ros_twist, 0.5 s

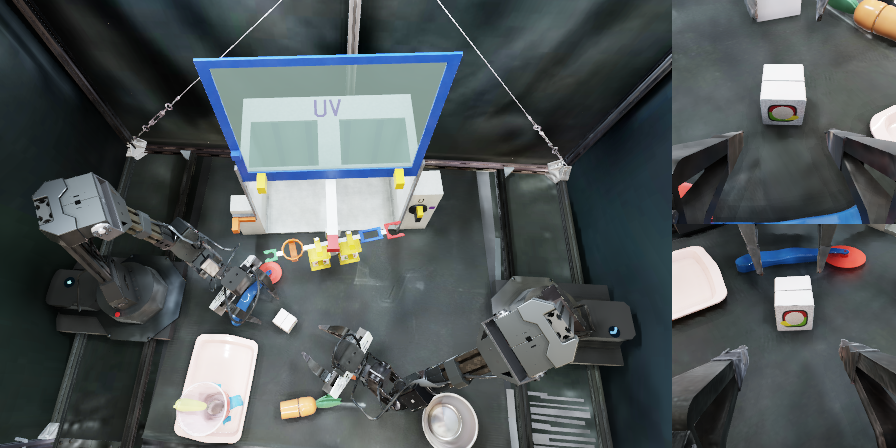R -82 44 54, 47 83 -32, 87 -50 -3, 61. L -7 165 31, -44 -72 -54, -86 51 3, 61. Camera -192 -4 1000, 39 2 -92, 6 -100 1

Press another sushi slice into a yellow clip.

right_twist: {linear: {x: 0.007, y: 0.006, z: -0.003}, angular: {x: 0.00, y: 0.00, z: 0.00}}
right_gripper: {position: 0.062}
left_twist: {linear: {x: 0.000, y: 0.000, z: 0.000}, angular: {x: 0.00, y: 0.01, z: 0.01}}
left_gripper: {position: 0.062}
